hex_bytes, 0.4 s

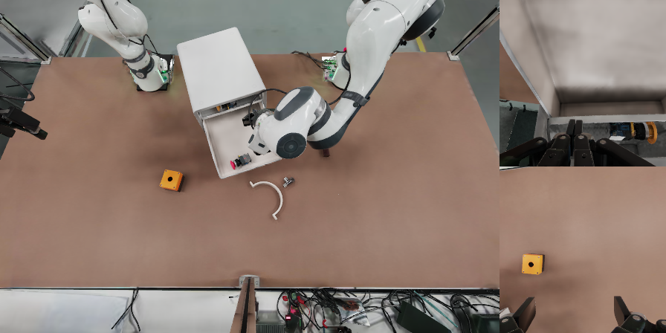R -584 476 259, 1 100 -7, -100 2 9, 85. L 6 671 452, -23 68 70, -95 1 -32, 0. Camera 938, -2 94 33, 100 2 0

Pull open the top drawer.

8008008008008008000007937FD8488067937F7FEE
